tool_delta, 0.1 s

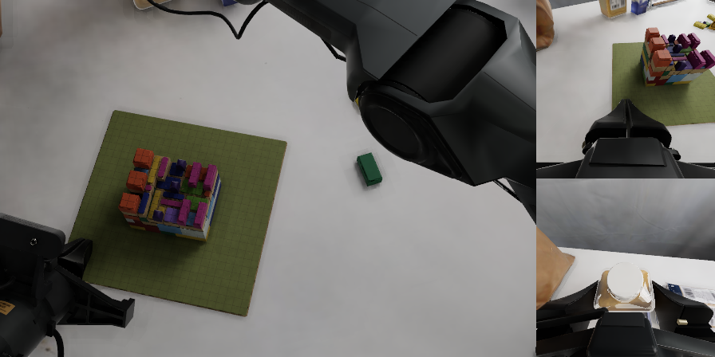R -145 580 557, -27 68 68, 93 0 36, 76. L -201 674 217, 21 68 70, 96 0 -29, 0. Camera 688, -2 92 40, 100 2 0

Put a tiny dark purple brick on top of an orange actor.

R502492499502504498488 L494500499500496500500
